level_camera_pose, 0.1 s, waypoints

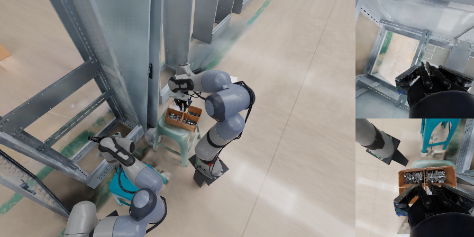R 39 1027 745, 2 95 -33, -91 15 40, 27. L -593 1034 507, -93 24 29, -31 -93 -22, 14. Camera 1208, 0 84 54, 100 0 0
R510757436502595467409515540027 L352759377407524529469407478014

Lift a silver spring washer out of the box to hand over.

R519757440502598482409509540027 L341759378405519525476405481000
